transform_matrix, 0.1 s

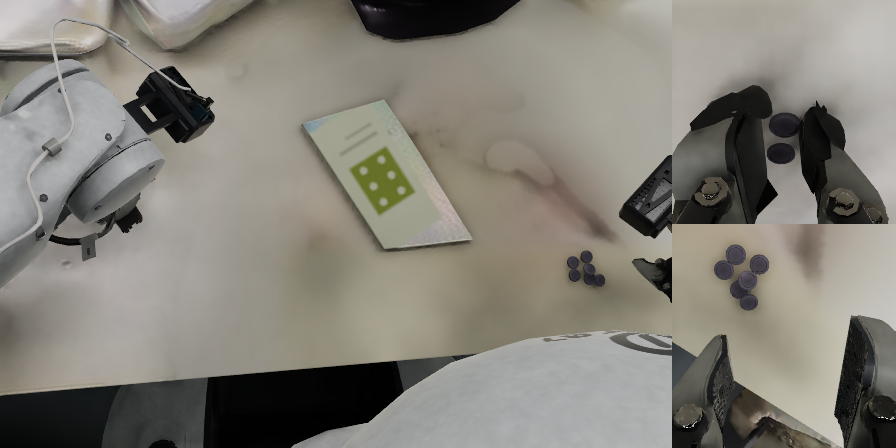R 217 -294 113, 26 12 -96, 71 -70 10, 49. L 282 259 12, 1 -1 -100, -77 -64 0, 12. Camera 139 196 842, 14 -20 -97, -3 -98 20
right matrix: 0.659 0.706 0.260 0.217 0.702 -0.701 0.122 -0.294 0.268 0.102 -0.958 0.113; gripper: 0.049
left matrix: 0.642 -0.766 0.006 0.282 -0.766 -0.642 -0.006 0.259 0.008 0.000 -1.000 0.012; gripper: 0.012

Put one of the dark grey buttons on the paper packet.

right matrix: 0.644 0.732 0.222 0.215 0.728 -0.675 0.115 -0.292 0.234 0.087 -0.968 0.107; gripper: 0.019
left matrix: 0.643 -0.766 0.005 0.282 -0.766 -0.643 -0.007 0.260 0.009 0.001 -1.000 0.021; gripper: 0.008
